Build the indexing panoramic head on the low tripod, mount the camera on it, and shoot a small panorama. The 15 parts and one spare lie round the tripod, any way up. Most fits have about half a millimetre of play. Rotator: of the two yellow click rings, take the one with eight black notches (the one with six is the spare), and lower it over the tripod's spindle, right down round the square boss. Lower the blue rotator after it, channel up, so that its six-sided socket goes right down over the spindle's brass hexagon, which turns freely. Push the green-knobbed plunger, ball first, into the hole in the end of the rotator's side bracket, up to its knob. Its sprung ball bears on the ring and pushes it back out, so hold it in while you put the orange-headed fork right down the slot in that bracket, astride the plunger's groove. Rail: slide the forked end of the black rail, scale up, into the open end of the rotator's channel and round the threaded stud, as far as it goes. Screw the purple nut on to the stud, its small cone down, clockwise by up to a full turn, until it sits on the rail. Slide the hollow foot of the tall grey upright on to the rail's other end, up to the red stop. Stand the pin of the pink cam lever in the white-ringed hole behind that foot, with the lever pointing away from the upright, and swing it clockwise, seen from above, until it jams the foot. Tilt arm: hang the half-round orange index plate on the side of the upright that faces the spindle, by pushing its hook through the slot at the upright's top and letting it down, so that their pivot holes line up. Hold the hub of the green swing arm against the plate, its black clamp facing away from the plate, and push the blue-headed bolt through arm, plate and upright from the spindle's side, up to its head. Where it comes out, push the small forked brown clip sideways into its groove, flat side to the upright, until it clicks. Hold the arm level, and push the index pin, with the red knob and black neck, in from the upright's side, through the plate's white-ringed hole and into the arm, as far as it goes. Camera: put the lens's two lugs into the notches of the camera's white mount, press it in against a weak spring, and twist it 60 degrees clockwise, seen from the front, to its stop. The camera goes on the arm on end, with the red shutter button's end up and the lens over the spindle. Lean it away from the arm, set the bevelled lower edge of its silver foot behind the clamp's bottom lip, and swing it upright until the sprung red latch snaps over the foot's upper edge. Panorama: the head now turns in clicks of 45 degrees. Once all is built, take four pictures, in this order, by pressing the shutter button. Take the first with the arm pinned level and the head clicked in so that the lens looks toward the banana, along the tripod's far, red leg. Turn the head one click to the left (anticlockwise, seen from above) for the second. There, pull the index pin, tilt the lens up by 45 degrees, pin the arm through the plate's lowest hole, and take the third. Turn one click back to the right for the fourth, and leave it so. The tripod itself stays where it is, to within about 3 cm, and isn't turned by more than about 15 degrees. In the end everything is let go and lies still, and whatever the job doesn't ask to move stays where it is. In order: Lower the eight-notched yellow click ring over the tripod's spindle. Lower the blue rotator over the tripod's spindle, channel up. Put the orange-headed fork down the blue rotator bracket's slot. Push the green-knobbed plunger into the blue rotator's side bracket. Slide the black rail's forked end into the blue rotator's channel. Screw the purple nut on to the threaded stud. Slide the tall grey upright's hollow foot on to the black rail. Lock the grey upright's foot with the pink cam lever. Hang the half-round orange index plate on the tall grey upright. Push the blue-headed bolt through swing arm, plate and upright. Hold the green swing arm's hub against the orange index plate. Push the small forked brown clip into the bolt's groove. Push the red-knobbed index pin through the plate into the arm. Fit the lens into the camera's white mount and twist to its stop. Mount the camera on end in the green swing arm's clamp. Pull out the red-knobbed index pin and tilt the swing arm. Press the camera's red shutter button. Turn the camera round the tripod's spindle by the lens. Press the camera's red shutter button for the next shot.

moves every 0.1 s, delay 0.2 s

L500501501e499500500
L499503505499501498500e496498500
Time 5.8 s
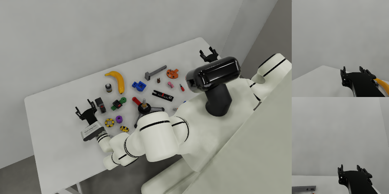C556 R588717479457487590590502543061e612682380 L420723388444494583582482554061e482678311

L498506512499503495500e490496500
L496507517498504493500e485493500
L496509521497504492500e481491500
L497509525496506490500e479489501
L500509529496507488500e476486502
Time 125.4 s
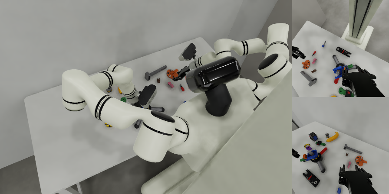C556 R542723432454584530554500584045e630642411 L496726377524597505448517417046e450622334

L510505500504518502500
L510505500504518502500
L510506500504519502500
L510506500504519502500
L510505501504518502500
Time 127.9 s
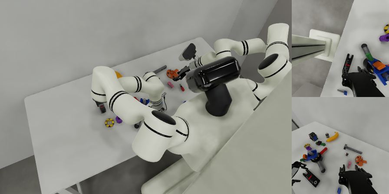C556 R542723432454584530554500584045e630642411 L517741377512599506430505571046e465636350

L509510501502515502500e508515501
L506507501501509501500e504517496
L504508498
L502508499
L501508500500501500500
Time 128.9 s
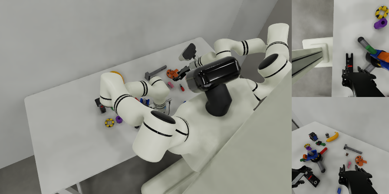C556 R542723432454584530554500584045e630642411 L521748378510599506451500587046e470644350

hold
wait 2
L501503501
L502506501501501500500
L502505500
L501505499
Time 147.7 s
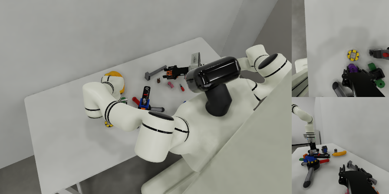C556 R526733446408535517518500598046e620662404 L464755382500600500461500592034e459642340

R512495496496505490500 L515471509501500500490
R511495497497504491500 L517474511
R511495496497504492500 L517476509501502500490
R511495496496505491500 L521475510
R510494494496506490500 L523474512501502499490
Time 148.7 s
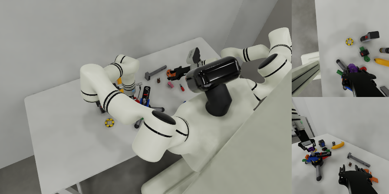C556 R534728438427564524535506594046e635644407 L483731389502600501463500593034e459628346

R507495494498504492500 L520478510e508482510
R504495497499503495500 L514484507e507485508
R505496497499504495500 L512487507
R505495495499504494500 L511489505501501500490
R503495495499503494500e492491507 L511491504
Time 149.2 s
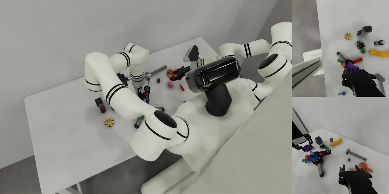C556 R538726436439574527544504590046e634639409 L493721393503600501464500593034e463621351

R503496497499503495500 L509492503
R502496498499502496500 L508493503
R502497498499502497500 L507495503
R502496497500502497500 L505499502
R503496496500503496500 L504503502
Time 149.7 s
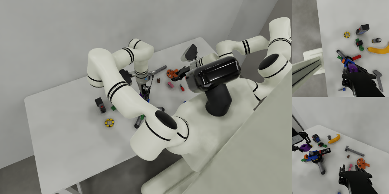C556 R540725433447580528550503587046e631636412 L497717395503600502465499594034e465619353

R503496495499503495500 L504504502
R501497496499502497500 L503503501
R499497499 L502501501
hold
hold
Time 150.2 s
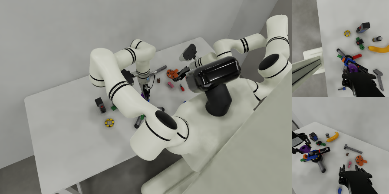C556 R542723432454584529554500584046e628635414 L499718395503600502465499594034e466620354

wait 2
L499500501499500501490
L499500500498500502490
L500500499497501502490
L500500499497500502490
L500503499
L501506499
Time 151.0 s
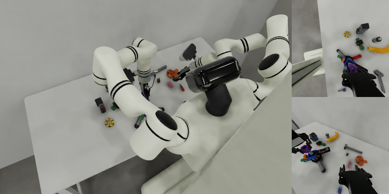C556 R542723432454584529554500584046e628635414 L498718396501600500465500594034e468620355

L500507500
L500507500
L499507500
L499507500
L499504500
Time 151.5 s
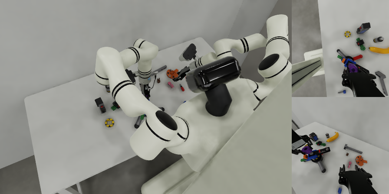C556 R542723432454584529554500584046e628635414 L499721396500600499465501594034e470622356

hold
hold
hold
L500502500
L500503500
L500503499
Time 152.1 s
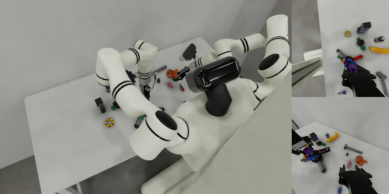C556 R542723432454584529554500584046e628635414 L498722396500600499465501594034e470623356

L500503499
L500503500
L500504500
L500503500
L500503500
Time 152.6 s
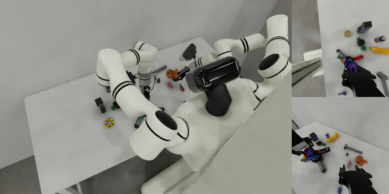C556 R542723432454584529554500584046e628635414 L499724396500600499465501594034e470623356

L500503500
L500504500
L500500500
L500500500
hold
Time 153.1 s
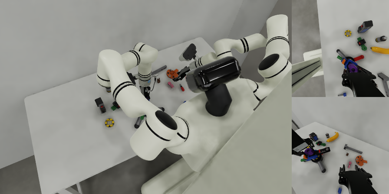C556 R542723432454584529554500584046e628635414 L499725396500600498465501594034e471624357

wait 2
L500501500500500501490
L500502500
L500502500
L500502500
L500503500
L500504500
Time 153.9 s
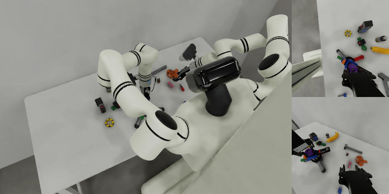C556 R542723432454584529554500584046e628635414 L499726396499600498465501594034e471625357

L500504500
L500503500
L500503500
L500503500
L500500500
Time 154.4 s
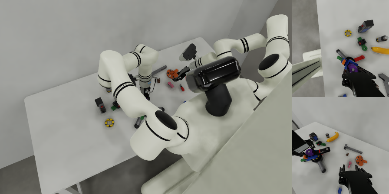C556 R542723432454584529554500584046e628635414 L499727396499600498465501594034e471626357

hold
L500499500
L500498500
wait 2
L500499500500522500490
L500501500499544499490
L500503500499548499490
L500504500500548499490
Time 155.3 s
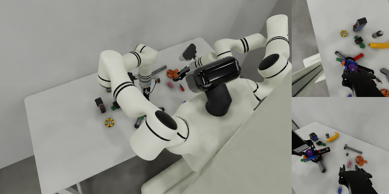C556 R542723432454584529554500584046e628635414 L499727395499600498490502599034e471625357

L500503500500548499490
L500501501500548499490e502495502
L500499501500548499490e502493502
L501496501500548499490
L500496501500549499490
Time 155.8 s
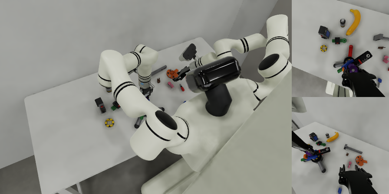C556 R542723432454584529554500584046e628635414 L498728395499600498575502566034e471625357

L500499502500548499490
L501500502500548499490
L501501502500548499490
L501502502500548499490
L501503502500548499490
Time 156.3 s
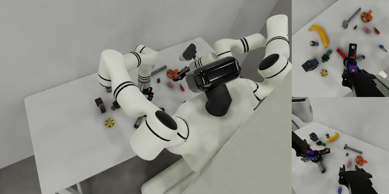C556 R542723432454584529554500584046e628635414 L498728395499600498597501476034e471625357

L502503502500548499490
L502502502500548499490
L502500502500549498490
L502498502500549498490
L502498502500547498490e501495501
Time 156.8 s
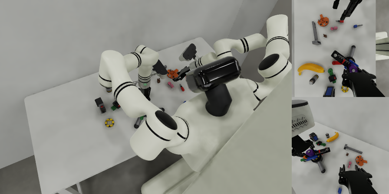C556 R542723432454584529554500584046e628635414 L498729395498600498535499407034e472626357

L502500501500548499490e502496502
L502501501500548499490
L502503501500549499490
L502502501500526499490
L502501500500504499490
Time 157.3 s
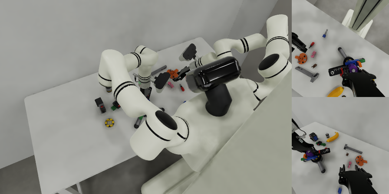C556 R542723432454584529554500584046e628635414 L498729395499600499444498417034e471625357

L502500500
L502499500
L500500500
hold
hold
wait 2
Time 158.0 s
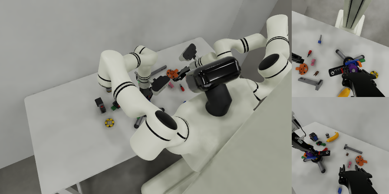C556 R542723432454584529554500584046e628635414 L498729395499600499434498425034e471625357

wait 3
L500500500500517500490
L500500500500533500490
L500500500500536500490
L500501500499536500490
L500501500499520500490
L500500500500503500490
hold
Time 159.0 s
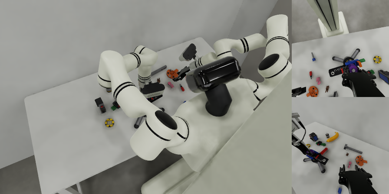C556 R542723432454584529554500584046e628635414 L498729395499600498404499472034e471626357

hold
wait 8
L500500500500500500514
L500500500500500500511
L500500500500500500509
hold
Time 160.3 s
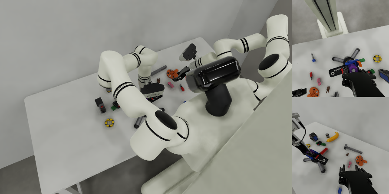C556 R542723432454584529554500584046e628635414 L498729396499600499404499473039e471626357

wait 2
L500491500
L500482500
L500477501
L499477501
L500486501500477500500
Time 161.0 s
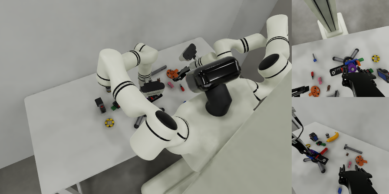C556 R542723432454584529554500584046e628635414 L498724395499600498404499473043e470623357

L500495502501454500500
L500499501501450501500
L500499501500450501500e503491502
L502499501500451500500e503491502
L501498503501450500500
